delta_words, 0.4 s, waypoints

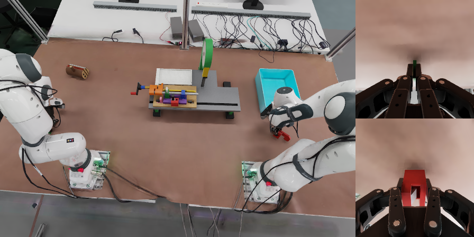R 646 1067 381, 31 89 -33, 73 0 69, 39. L -828 1093 400, -11 71 -70, 99 0 -16, 6. Camera 1113, 1 91 41, 100 -1 0

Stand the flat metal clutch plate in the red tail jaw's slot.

R left 85 up 89 tipaway 2 ccw 5 tipleft 2 close 39 L right 0 tipaway 0 close 5
